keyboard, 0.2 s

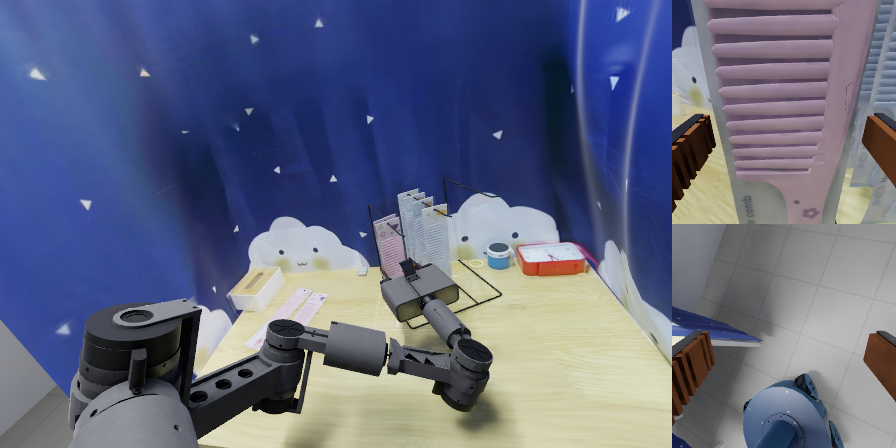R 424 179 -336, 46 83 33, 13 30 -94, 68. L 44 441 661, -25 -1 97, 97 0 25, 68. Base. Head 56 32. Camera 596, -10 40 91, 97 24 0

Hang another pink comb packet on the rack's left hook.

-
